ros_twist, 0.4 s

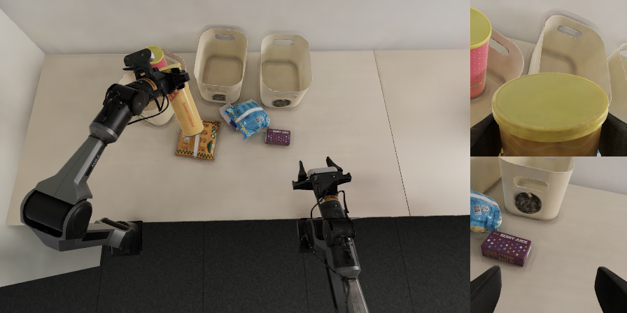R 194 -287 162, 90 3 -43, 9 -99 13, 75. L 423 130 279, 70 -26 -66, -1 -93 36, 66. Camera -20 -35 919, 30 -1 -95, -2 -100 1

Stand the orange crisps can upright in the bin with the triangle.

right_twist: {linear: {x: 0.062, y: 0.028, z: -0.031}, angular: {x: -0.38, y: 0.47, z: 0.31}}
right_gripper: {position: 0.074}
left_twist: {linear: {x: 0.008, y: 0.068, z: 0.066}, angular: {x: 0.22, y: -0.66, z: -0.09}}
left_gripper: {position: 0.056}
